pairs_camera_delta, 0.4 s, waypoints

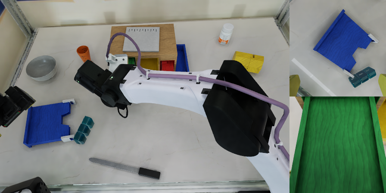R -74 -41 675, 2 -21 98, 100 -4 -3, 79. L -333 57 506, -11 17 98, 64 -74 20, 92. Camera 619, -5 -54 -84

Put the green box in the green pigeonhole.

R: position x=+0 y=-11 z=+6 rotation rx=+0.0 ry=+0.0 rz=-0.2 grip=-41 | L: grip=+1
